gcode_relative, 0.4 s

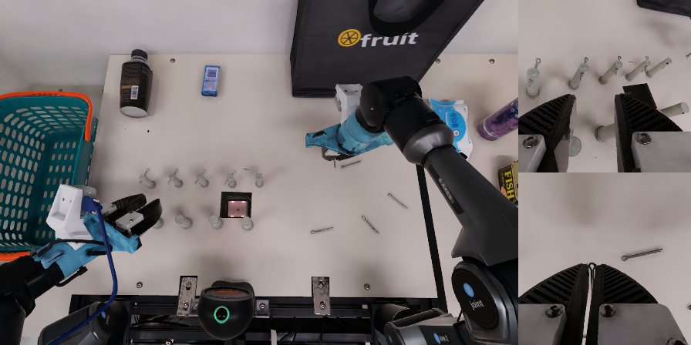R 334 -179 73, 5 8 -100, 7 -99 -8, 5. L 218 196 112, 63 -51 -58, -31 -86 41, 32. Camera 107 -24 691, 29 1 -96, 1 -100 -1

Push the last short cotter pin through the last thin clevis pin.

T1 G91 G1 X-4.5 Y44.8 Z10.3 A2.5 B0.7 C-15.9 S1.0
T2 G91 G1 X0.0 Y0.0 Z0.0 A0.0 B0.0 C0.0 S33.1
